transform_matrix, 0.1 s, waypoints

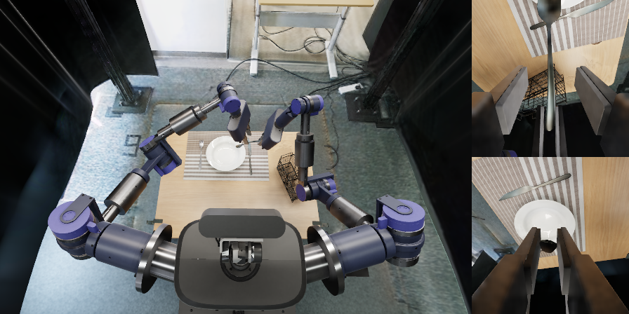R 488 -99 266, 9 33 -94, -97 26 0, 14. L 505 -40 269, -8 -30 -95, 96 -26 1, 40. Camera -130 15 1315, 46 0 -89, 1 -100 1
right matrix: -0.242 -0.966 0.090 0.488 -0.907 0.258 0.333 -0.099 -0.345 -0.001 -0.939 0.266; gripper: 0.014
left matrix: 0.253 0.964 -0.076 0.505 0.916 -0.264 -0.302 -0.040 -0.311 0.007 -0.950 0.269; gripper: 0.040

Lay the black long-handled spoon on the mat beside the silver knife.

right matrix: -0.242 -0.966 0.093 0.490 -0.908 0.259 0.331 -0.101 -0.343 -0.004 -0.939 0.266; gripper: 0.010
left matrix: 0.259 0.963 -0.079 0.504 0.917 -0.271 -0.292 -0.042 -0.302 0.003 -0.953 0.258
